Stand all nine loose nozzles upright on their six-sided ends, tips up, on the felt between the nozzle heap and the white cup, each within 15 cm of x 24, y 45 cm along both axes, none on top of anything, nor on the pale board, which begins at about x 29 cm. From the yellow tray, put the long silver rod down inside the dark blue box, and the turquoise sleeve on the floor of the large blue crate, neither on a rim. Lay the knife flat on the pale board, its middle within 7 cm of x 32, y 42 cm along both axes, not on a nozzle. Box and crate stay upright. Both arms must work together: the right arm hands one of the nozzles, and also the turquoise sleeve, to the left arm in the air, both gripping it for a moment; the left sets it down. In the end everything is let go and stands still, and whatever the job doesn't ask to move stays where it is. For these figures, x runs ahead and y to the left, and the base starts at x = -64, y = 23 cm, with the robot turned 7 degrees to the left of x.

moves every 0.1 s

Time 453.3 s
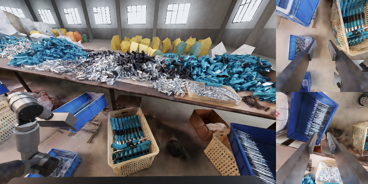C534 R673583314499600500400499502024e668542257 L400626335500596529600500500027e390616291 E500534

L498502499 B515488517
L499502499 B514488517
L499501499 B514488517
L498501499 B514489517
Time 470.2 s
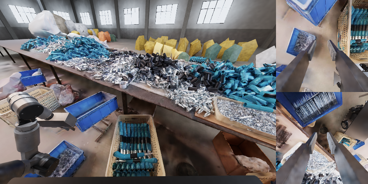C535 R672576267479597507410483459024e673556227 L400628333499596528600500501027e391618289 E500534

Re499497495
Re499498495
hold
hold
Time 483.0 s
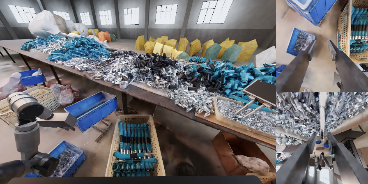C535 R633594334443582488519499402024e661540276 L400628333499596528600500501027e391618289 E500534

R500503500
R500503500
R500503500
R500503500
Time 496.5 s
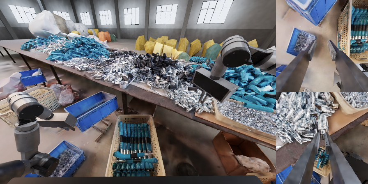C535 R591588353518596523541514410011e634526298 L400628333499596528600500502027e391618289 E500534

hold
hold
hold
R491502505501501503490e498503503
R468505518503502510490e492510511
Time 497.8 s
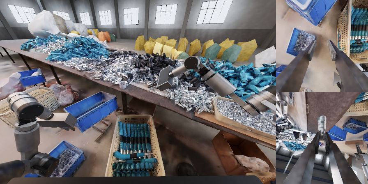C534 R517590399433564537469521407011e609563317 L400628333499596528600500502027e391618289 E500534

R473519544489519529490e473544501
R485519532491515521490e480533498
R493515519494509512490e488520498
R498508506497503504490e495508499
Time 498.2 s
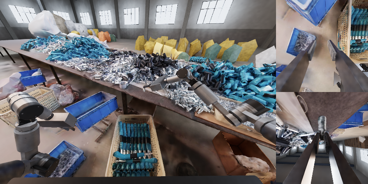C534 R512598411426551544449499414011e602576317 L400628333499596528600500502027e391618289 E500534

hold
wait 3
R500503500
R500506500
R501508500
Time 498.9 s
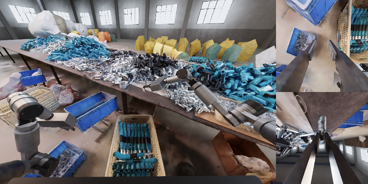C534 R512599411426550544448499414011e601577316 L400628333499596528600500501027e391618289 E500534

R501510500501501500490
R500510500
R500508500
R501506500
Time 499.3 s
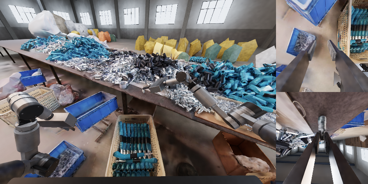C534 R511602411426549545448499415011e602580316 L400628333499596528600500502027e391618289 E500534

R500504500
R500502500500500500514
R500501500500500500508
R500501500500500500505
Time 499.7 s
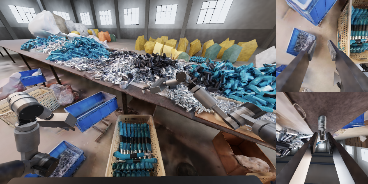C534 R511602411426549545448499415019e602580316 L400628333499596528600500501027e391618289 E500534

hold
hold
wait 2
R502491499
R504481497
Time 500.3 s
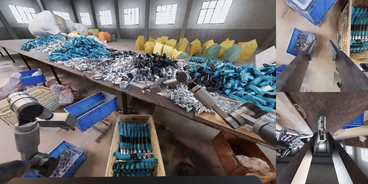C534 R511602411426550545448499415019e602580316 L400628333499596528600500501027e391618289 E500534

R515468489502497495500
R525458483505495490500
R525461484507494487500
R522470486507493485500
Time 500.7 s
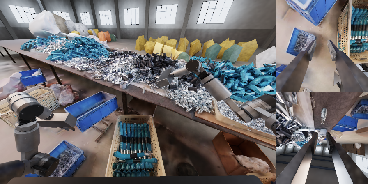C534 R521585405430557543456513411019e609569317 L400628333499596528600500501027e391618289 E500534

R514480490506494488500
R508487494505496491500
R504496498502498495500
R501500500
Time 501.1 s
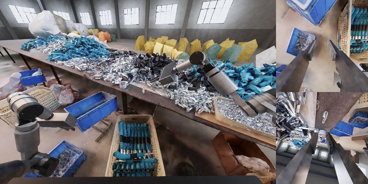C534 R524580402435562543463523410019e610563317 L400628333499596528600500501027e391618289 E500534

hold
hold
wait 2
R501500497501499498500e502499499
R506499491505496492500e508493498
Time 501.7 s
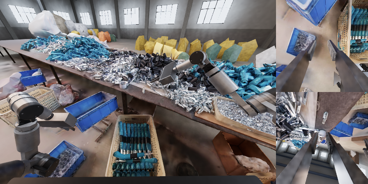C534 R524580401436563543465526410019e611562317 L400628333499596528600500502027e391618289 E500534

R512498483509492485500e514485496
R520500476512490478500e520478494
R529505469513488472500e525473490
R539510464513486467500e528468487
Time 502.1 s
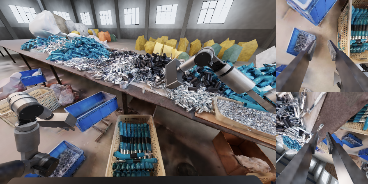C534 R535582390454575546494550414019e620552313 L400628333499596528600500502027e391618289 E500534

R553517461512485464500e531466482
R564522459509486463500e533467478
R572525457506488463500e531468475
R575526455503489464500e529472473
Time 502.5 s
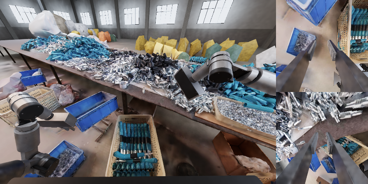C535 R563591372489585551541550424018e633538304 L400628333499596528600500501027e391618289 E500534

R575524455501490467500e527476472
R568519458499492473500e524481473
R559515463498494478500e520485476
R543510472498496484500e514490482
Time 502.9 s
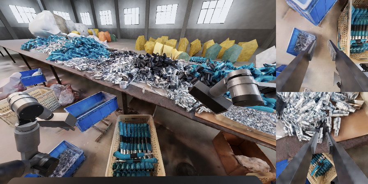C535 R590599355516585550566529430018e643530294 L400628333499596528600500501027e391618289 E500534

R525505483498498491500e507495490
R509502494499499497500e503498496
R502501499
hold
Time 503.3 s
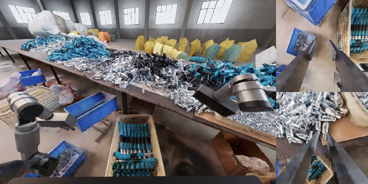C535 R595600353520584550568524431018e644529292 L400628333499596528600500502027e391618289 E500534

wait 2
R499504500500504500500
R499507501500508500500
R499509500500508499500
R499510500500508499500
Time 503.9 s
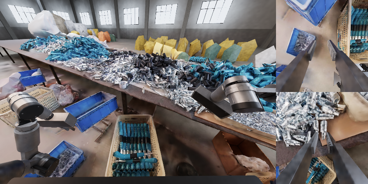C535 R595602352526584547560524424018e641529295 L400628333499596528600500502027e391618289 E500534

R499511500500505500500
R499512500
R500511500
R500510500
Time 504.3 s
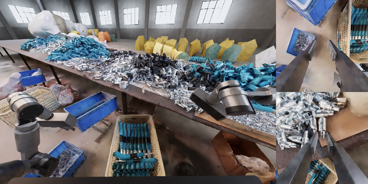C535 R595607353527584546558524422018e639531298 L400628333499596528600500502027e391618289 E500534

R500507500
R500505500
R500503500500500500482
R500501500500500500482
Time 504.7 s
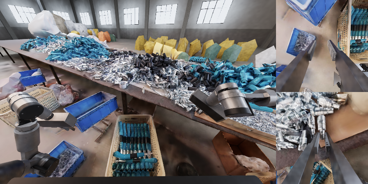C535 R595608353527584546558524422011e639532298 L400628333499596528600500502027e391618289 E500534

R500500500500500500489
R500500500500500500489
R500501500500500500489
R499488501
R497474502500500501490
R487466507498501508490
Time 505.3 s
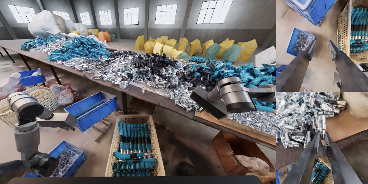C535 R594604353527585546558524422011e639530297 L400628333499596528600500502027e391618289 E500534

R479463511497502514490
R484473509497503513490
R490484506497502510490
R495493503499501505490
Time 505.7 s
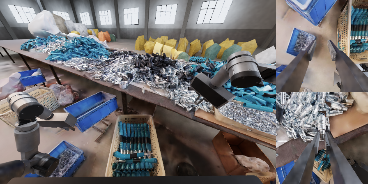C535 R587592357513590541551530419011e640527295 L400628333499596528600500502027e391618289 E500534

hold
hold
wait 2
R493502502499500503490e499503502
R473504510498501510490e494509510
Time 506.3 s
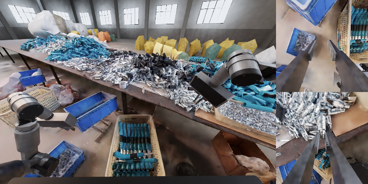C535 R584592358508591541548532419011e639528296 L400628333499596528600500501027e391618289 E500534

R448506520497502519490e486517519
R426506528495503527490e480525526
R412504533492505533490e474534530
R408501536490508538490e471541530
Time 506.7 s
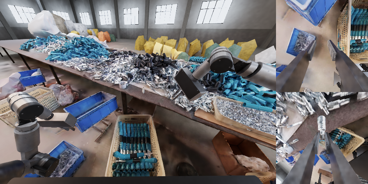C534 R551593370471590533527540412011e630539306 L400628333499596528600500502027e391618289 E500534

R408499539487511541490e469547527
R420498541485513541490e468549522
R433501543483516540490e468551517
R451507542482517535490e470548511
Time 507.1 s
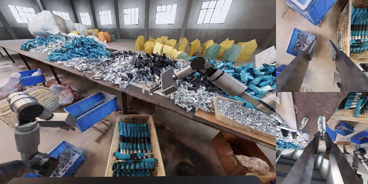C534 R519592388429566526486522404011e617559315 L400628333499596528600500502027e391618289 E500534

R467513537484516528490e475541506
R480513529487513521490e481532503
R491512517492507512490e489519501
R496506505497502504490e495507500
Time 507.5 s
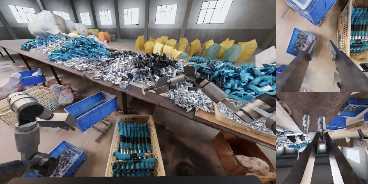C534 R512598398418551528467499406011e610571316 L400628333499596528600500502027e391618289 E500534

hold
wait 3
R501503500
R502506500
R502508500
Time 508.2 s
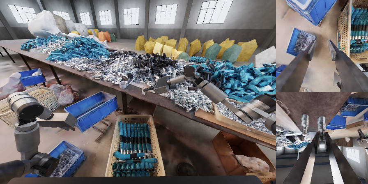C534 R511598398418550528468499405011e610572316 L400628333499596528600500502027e391618289 E500534

R501509499500501501490
R501510499
R501510500
R500507501
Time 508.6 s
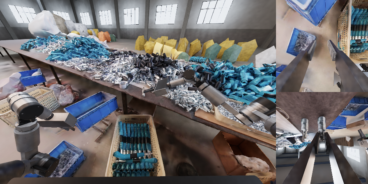C534 R511601398418549528467499406011e611574315 L400628333499596528600500502027e391618289 E500534

R500505500
R500502500500500500514
R501501500500500500511
R500501500500500500507
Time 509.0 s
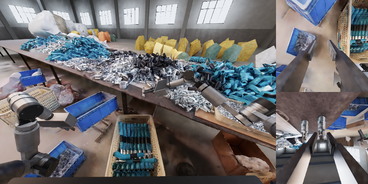C534 R511602398418549528467499406022e611575315 L400628333499596528600500502027e391618289 E500534

hold
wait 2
R502493499
R504486498
R513474495501498496500
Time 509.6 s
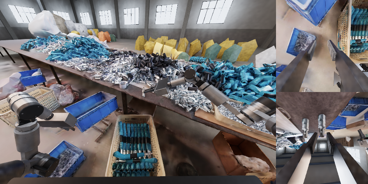C534 R513599397418551528467500405021e612572315 L400628333499596528600500502027e391618289 E500534

R521463491503496492500
R526459487505494488500
R530460484506493485500
R529461485507492484500
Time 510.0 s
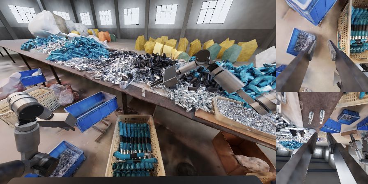C534 R525581391426562525478512403021e615557315 L400628333499596528600500501027e391618289 E500534

R526464487507492484500
R521470490506492484500
R516477491506492484500
R510485494505493488500
